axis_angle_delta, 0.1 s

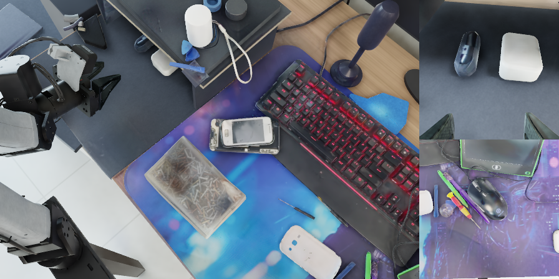R 276 -278 311, 44 0 -90, -2 -100 -1, 98. L 272 454 76, 92 14 -37, 16 -99 2, 46. Camera 159 8 746, 24 27 -93, 75 -66 0

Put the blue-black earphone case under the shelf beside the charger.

right position: 0.0 0.0 0.0; rotation: 0.64 -0.55 -0.53 0.1
left position: -0.5 -0.9 0.5; rotation: 0.50 -0.50 -0.70 1.9; gripper: 4.6
